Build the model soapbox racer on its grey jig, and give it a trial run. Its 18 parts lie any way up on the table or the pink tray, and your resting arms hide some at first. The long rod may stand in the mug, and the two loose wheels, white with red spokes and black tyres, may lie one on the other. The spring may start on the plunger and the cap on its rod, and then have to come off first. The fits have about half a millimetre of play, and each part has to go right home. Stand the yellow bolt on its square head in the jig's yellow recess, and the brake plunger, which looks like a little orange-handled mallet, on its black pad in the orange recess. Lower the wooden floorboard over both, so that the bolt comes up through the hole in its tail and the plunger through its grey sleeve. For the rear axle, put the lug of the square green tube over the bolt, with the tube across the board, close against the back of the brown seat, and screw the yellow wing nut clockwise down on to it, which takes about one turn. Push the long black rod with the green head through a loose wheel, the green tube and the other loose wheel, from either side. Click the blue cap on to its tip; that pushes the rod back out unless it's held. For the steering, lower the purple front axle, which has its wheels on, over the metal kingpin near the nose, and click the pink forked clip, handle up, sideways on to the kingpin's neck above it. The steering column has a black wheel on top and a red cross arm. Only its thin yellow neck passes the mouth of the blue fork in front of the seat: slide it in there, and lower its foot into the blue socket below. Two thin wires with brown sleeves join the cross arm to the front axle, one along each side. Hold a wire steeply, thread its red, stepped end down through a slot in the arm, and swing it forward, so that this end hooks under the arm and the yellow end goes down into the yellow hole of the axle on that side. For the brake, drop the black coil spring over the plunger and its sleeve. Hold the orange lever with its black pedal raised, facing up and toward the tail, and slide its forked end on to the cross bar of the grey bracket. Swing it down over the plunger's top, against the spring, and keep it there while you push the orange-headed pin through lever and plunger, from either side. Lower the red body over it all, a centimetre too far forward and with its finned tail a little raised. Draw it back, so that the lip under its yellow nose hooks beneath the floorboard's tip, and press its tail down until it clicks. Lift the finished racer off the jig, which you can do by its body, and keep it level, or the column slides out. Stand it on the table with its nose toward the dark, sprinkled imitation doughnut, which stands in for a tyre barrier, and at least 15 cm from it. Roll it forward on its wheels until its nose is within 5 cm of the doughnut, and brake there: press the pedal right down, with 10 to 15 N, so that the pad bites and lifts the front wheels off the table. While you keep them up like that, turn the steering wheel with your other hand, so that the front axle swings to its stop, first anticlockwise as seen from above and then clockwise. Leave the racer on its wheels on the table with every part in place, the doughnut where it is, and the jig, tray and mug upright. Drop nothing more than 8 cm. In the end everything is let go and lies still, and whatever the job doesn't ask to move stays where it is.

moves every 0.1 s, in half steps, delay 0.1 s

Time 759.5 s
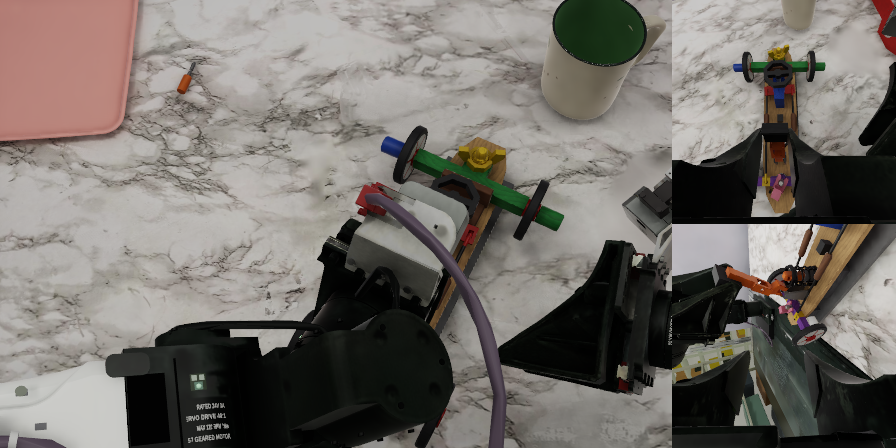C565 R528632283417544534549587509061 L505627294545541579588496452026

L500502497
L500502497
L499502496
L499504496
